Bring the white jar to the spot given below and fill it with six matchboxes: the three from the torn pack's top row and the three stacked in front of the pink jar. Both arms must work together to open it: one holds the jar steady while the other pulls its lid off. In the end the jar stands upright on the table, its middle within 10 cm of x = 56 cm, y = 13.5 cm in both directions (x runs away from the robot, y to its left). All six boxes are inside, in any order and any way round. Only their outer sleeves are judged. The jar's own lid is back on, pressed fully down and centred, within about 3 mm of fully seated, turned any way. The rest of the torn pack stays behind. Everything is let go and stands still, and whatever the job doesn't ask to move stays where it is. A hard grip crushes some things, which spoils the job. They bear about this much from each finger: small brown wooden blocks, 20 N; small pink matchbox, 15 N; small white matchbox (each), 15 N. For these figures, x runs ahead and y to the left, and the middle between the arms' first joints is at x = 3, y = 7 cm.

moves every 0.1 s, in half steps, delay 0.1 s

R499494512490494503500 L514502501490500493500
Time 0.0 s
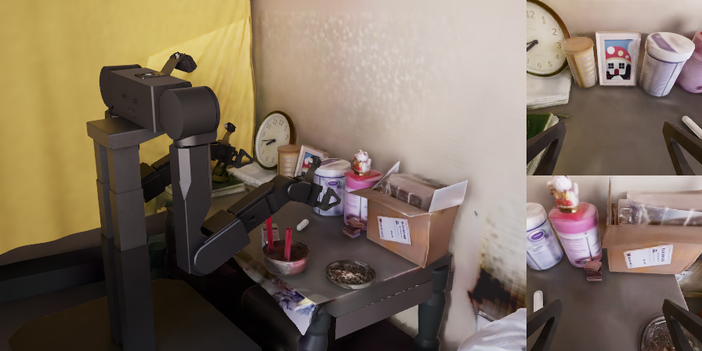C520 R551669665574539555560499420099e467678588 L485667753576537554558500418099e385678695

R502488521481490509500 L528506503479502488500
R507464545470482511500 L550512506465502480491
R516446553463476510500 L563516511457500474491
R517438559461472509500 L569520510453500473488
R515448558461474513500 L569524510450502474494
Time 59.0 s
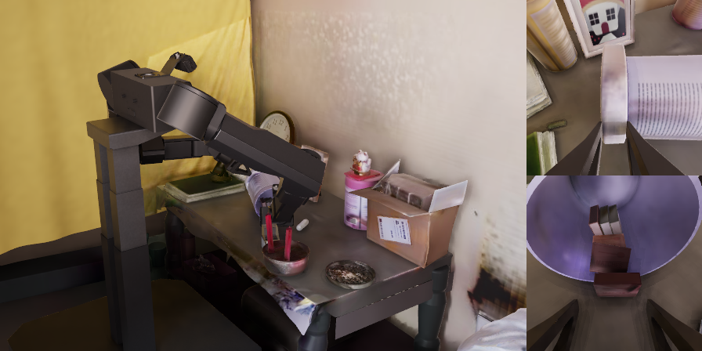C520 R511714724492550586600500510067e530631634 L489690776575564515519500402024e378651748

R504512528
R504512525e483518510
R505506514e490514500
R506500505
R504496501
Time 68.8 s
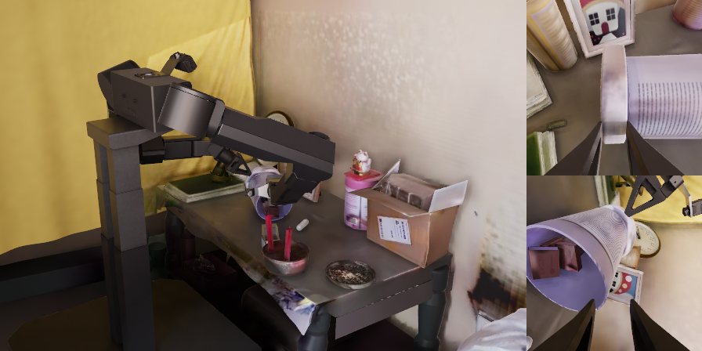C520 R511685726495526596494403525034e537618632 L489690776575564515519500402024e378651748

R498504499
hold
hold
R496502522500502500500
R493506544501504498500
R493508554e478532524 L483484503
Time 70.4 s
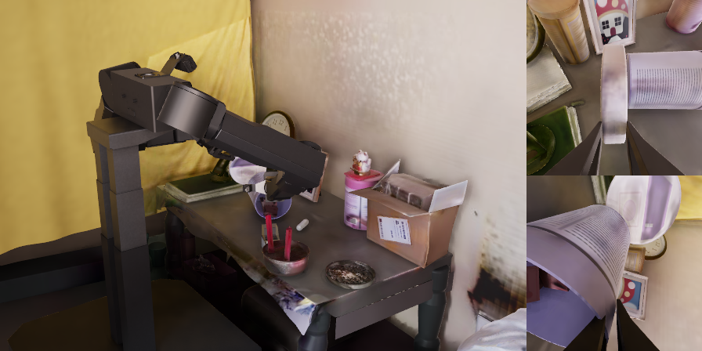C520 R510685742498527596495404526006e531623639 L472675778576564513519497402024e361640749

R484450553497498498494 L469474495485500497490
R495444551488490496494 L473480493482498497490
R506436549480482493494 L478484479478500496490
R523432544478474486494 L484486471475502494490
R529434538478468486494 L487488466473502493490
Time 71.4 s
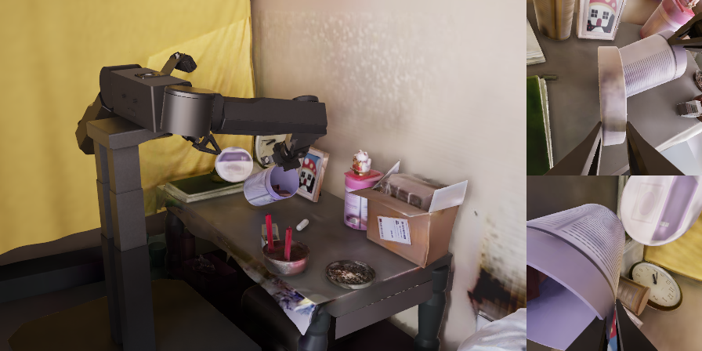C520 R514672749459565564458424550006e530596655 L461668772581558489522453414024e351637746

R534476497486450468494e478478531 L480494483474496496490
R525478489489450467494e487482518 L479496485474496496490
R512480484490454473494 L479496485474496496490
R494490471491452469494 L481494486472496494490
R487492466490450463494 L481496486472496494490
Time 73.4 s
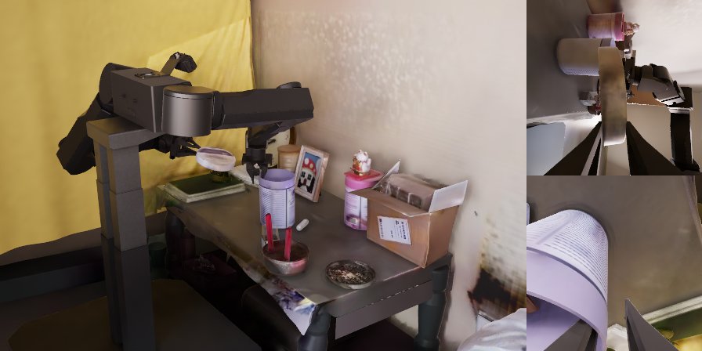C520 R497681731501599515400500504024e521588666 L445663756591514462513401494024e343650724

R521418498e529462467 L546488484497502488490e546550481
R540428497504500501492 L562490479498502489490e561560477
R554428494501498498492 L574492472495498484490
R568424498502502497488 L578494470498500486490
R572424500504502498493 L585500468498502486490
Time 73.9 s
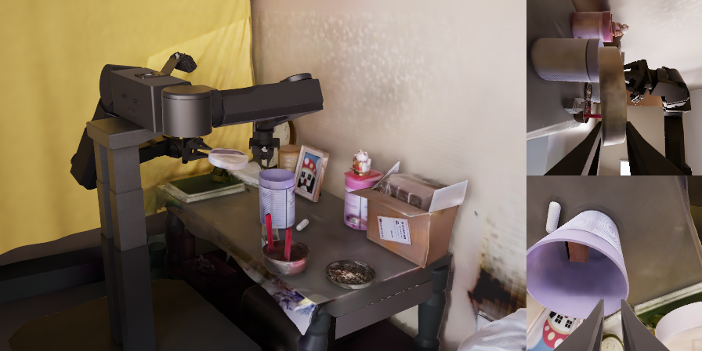C520 R506666729501599516400500503013e527580658 L459663751592505462505400498024e355661719

R570430499503502500486 L591502467496502485490e587552479
R573432498501504498490 L593510466494502488490e592552472
R559444503502504497500 L591508470491500486490
R544454507504504498500 L589510473494500488490
R521472505 L578516477495500494490
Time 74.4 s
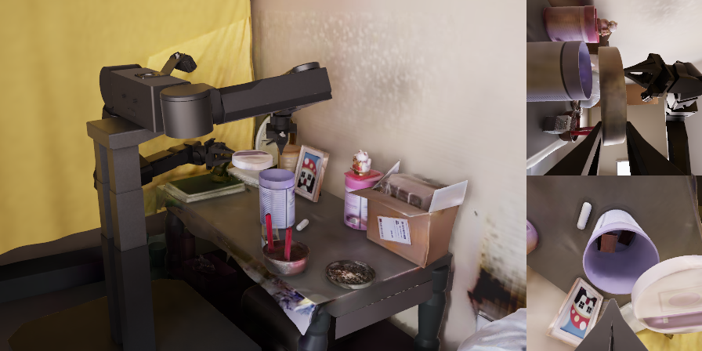C520 R518655727500599516400500503000e531573652 L480663744592493461492400500024e373670715

R514482505 L572518476495502496490
R511484505 L558518481
R511484505 L553518484
R511484505 L531514491
R511484505 L514508498
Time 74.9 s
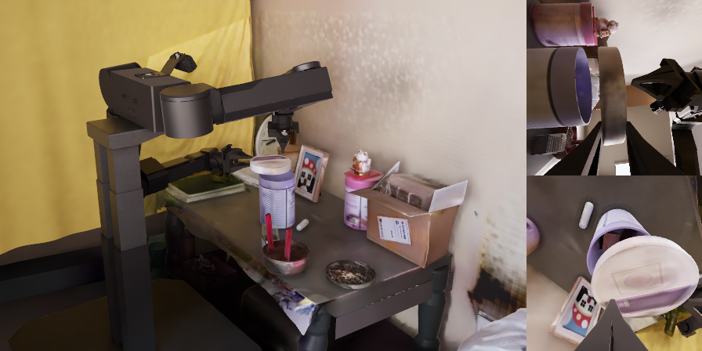C520 R518654728500599516400499503000e531572651 L493666739591490460490400502024e383674714

R509486504 L503504502
R503492502
hold
hold
hold
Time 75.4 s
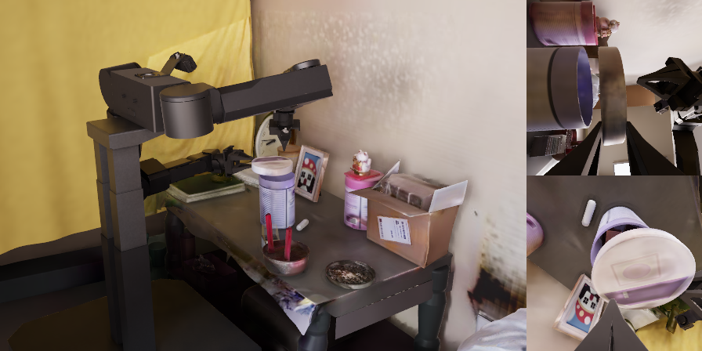C520 R519652728500599517400500504000e531571651 L493667739591491460491400502024e385674714

hold
hold
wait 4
L496514502499494487490
L493526503499490474490
L496546499492492484490
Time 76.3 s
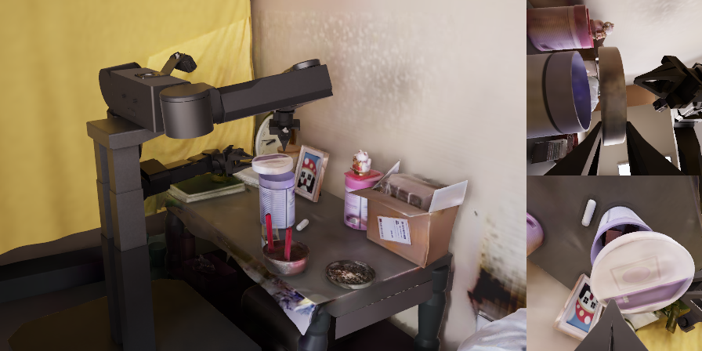C520 R519652728500599517400500504000e531571651 L494667739591482462480402498024e386674713

L496552499489496495490
L493538503
L499528504496496502490
L508514496498498503490
L514512495498498506490
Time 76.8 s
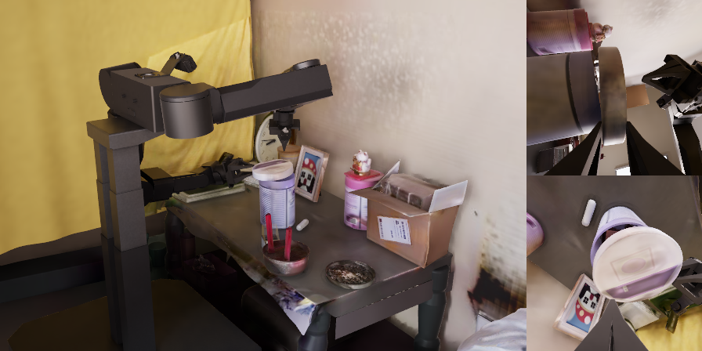C520 R519652728500599517400500504000e531571651 L494673739591479464477403500024e389676709

L514508495501500513490
L509506491503500517490
L504502491507502515490
L500502490505502514490
L498502496505500514490
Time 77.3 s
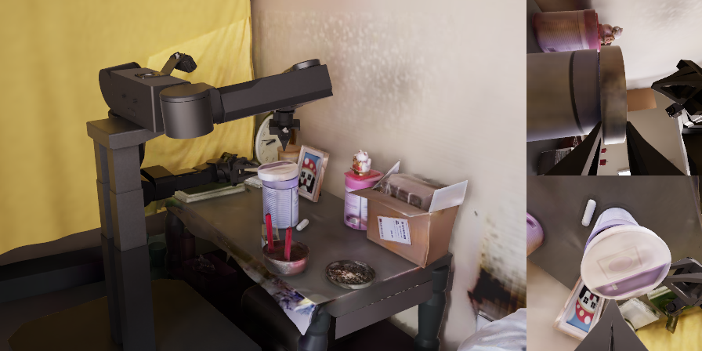C520 R519652728500599517400500504000e531571651 L499673738593488465487401499024e390676710

L496502499506500512490
L492502501506500509490
L491504499504502508490
L491502499501502498490
L488504499500500493490
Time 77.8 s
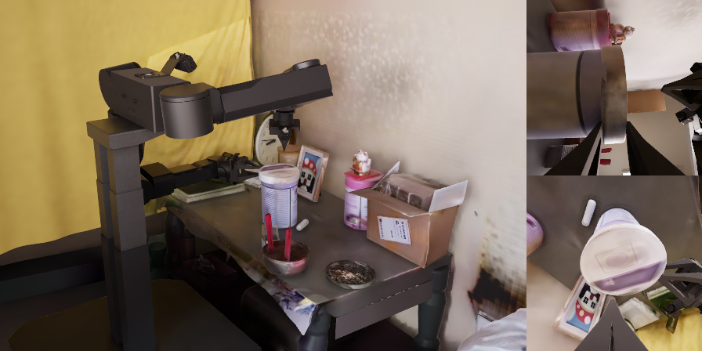C520 R519652728500599517400500504000e531571651 L499674738593495464493400496024e389675712

L490510500
L493512500
L491508499
L491508499
L490508500
L490508500
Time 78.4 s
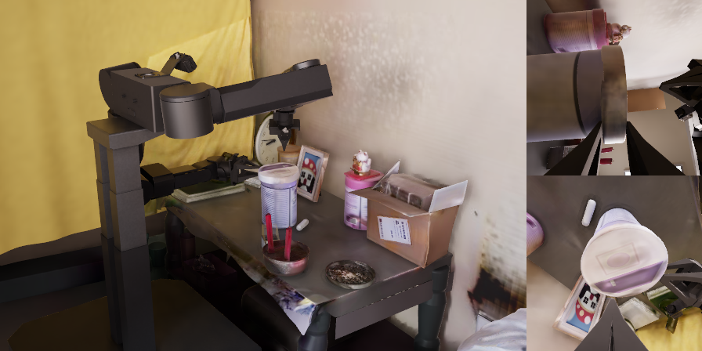C520 R519652728500599517400500504000e531571651 L498674738593494464492400495024e388675712

L493506500
L497504500
L497504500
L497504500
L497504500
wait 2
L500504500496500502490
L501504498495500504490
L500502500493500503490
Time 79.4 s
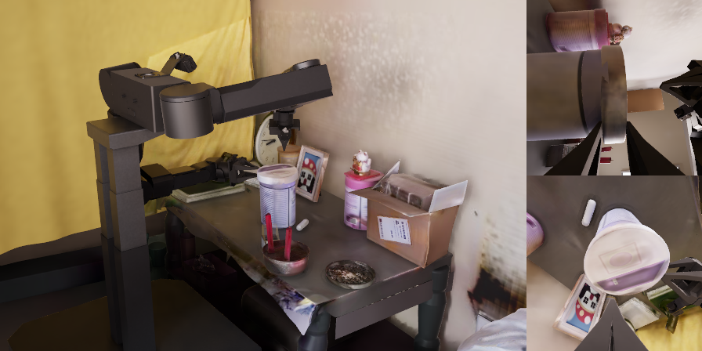C520 R519652728500599517400500504000e531571651 L497676738593494465493400498024e388675711

L503498500494500501490
L503496500
L504494501
L504494501
L504494501
L504494501
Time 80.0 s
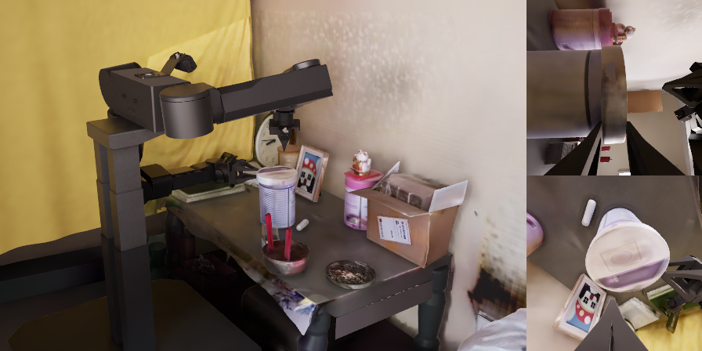C520 R519652728500599517400500504000e531571651 L497676738593495465494400500024e387675711

L504494501
L504494501
L503496500
L503496500
L503496500
L503496500
L502496501
L502496501
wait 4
R493524507 L500498500500500500516
R483548513 L500500500500500500516
R477564515 L484502505500500500515
R465580514 L466506513
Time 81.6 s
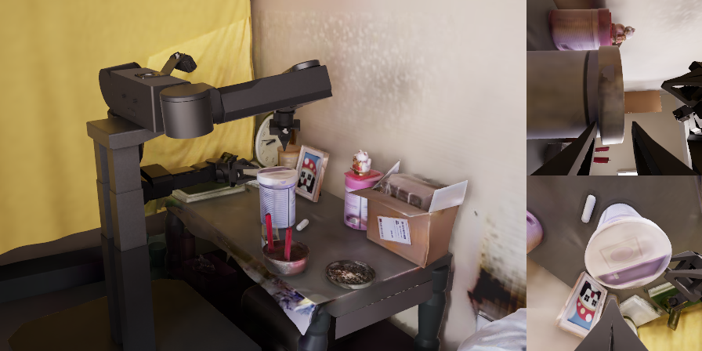C520 R518655731500598519400499505000e530573653 L497676738593493465493400501037e386675711

R470580511 L445512522
R481572509 L431518524
R490562503 L423518528
R493556500 L427508526
R496546499 L454506516
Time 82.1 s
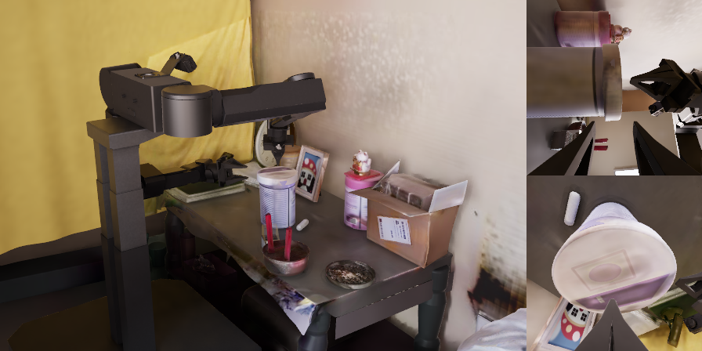C520 R514669732500598518400499505000e528582658 L484677743593492465493400503038e380674711

R496540499 L477504508
R492538497 L491502499
R491538496e500538500 L494500498
R487540491e502540497 L494500498
R481540486 L494500498
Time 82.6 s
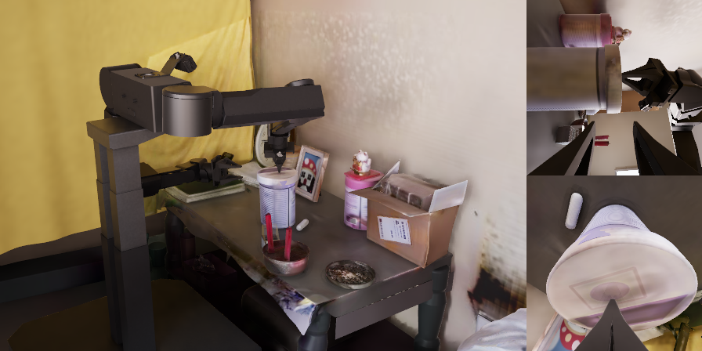C520 R515673733502598518400501505000e528586658 L482677744594493465493400502038e377673711

R481544479 L494502498
R478552472 L493504500
R478550472494498501500 L496504499
R479548475493498503500
R483520485493496503500
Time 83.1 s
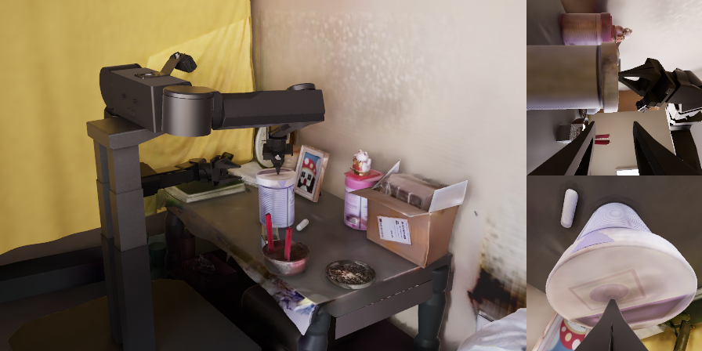C520 R515675733503598521400501506000e528588657 L482678744593494465494400501038e376673711

R489500495493496503500
R498478496493496503500
R509458501
R520444497
R527434493
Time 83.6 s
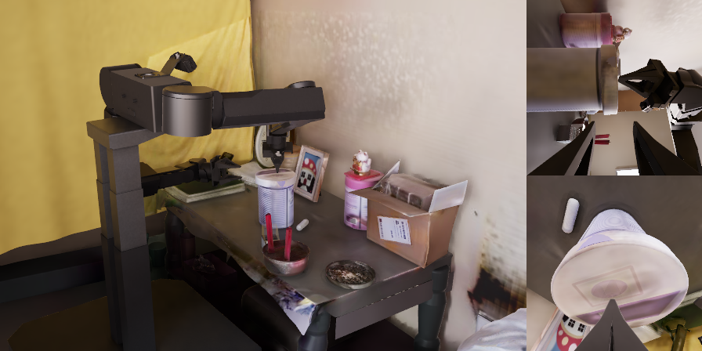C520 R515670731501599516400500504000e529585656 L482678744593494465494400501038e376673711

R525436483
R517440483
R504464491
R500486497
R491504499
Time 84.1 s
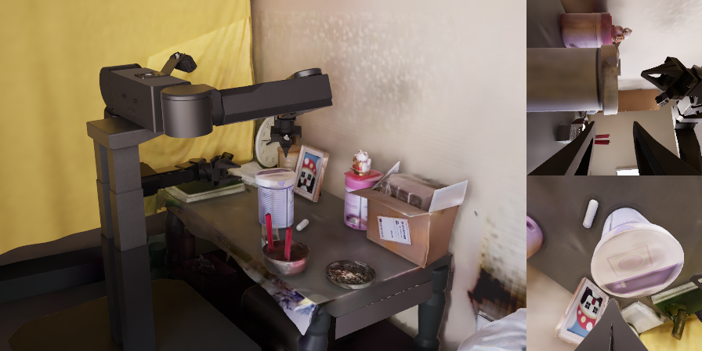C520 R521658728502599517400501505000e532577651 L482678744593494465494400501038e376673711

R492504497
R492506497
R492506497
R494504498
R496502499
R496502499
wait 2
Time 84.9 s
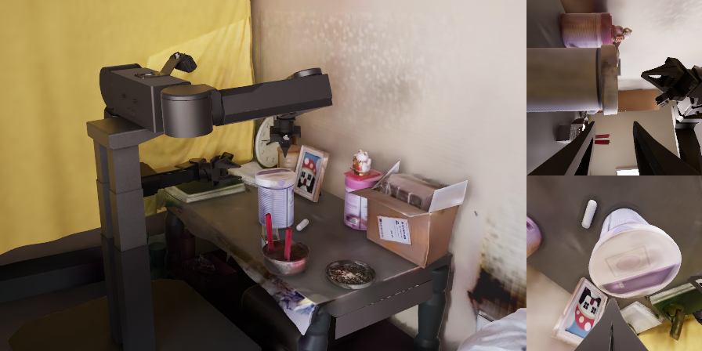C520 R520658728501599517400501504000e532576650 L482678744593494465494400501038e376673711

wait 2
R509494491500500500523
R518488481500500500523
R529484474500502500540
R536476474501502498526
R534472477501500498538
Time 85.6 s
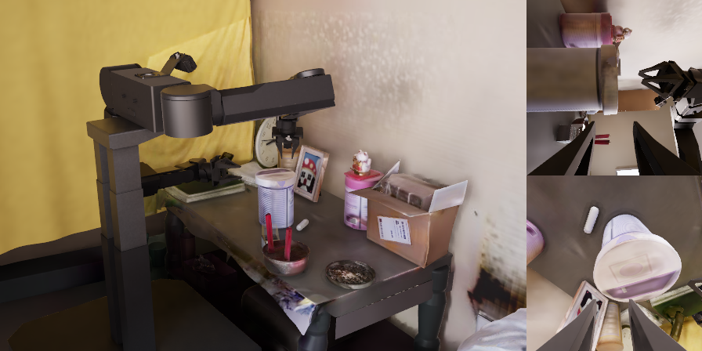C520 R523657724500599516400500504043e534576647 L482678744593494465494400501038e376673711

R529474477501500498526
R521482485501502498514
R511490495
R502492501
R502494501
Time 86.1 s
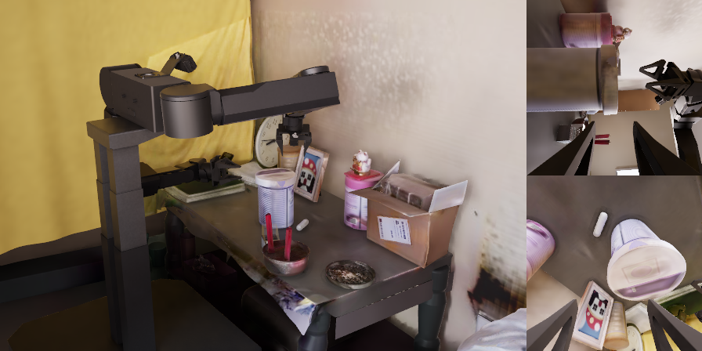C520 R527654721501599516400500504069e536573643 L482678744593494465494400501038e376673711

R502494501
R503494502
R503494502
R502496501
hold
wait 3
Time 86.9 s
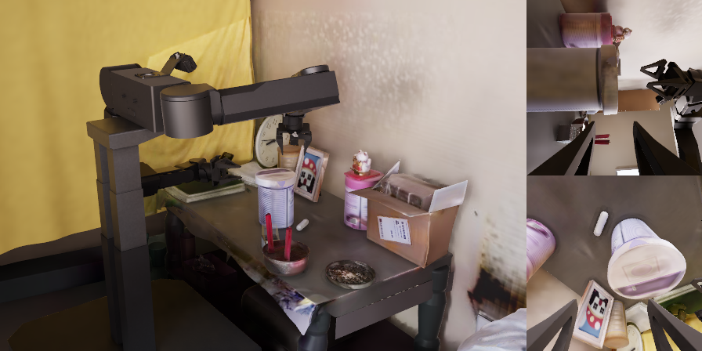C520 R527654721501599517400500504069e536573643 L482678744593494465494400501038e376673711

hold
hold
hold
hold
hold
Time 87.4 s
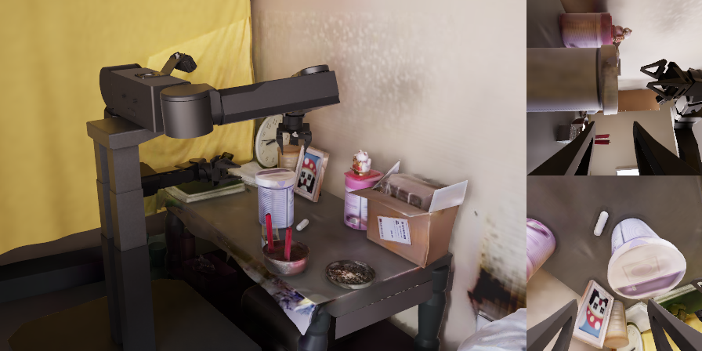C520 R527654721501599517400500504069e536573643 L482678744593494465494400501038e376673711

hold
hold
hold
hold
hold
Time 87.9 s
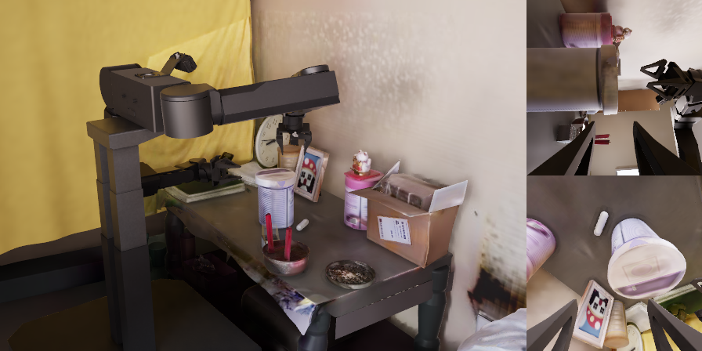C520 R527654721501599517400500504069e536573643 L482678744593494465494400501038e376673711

done
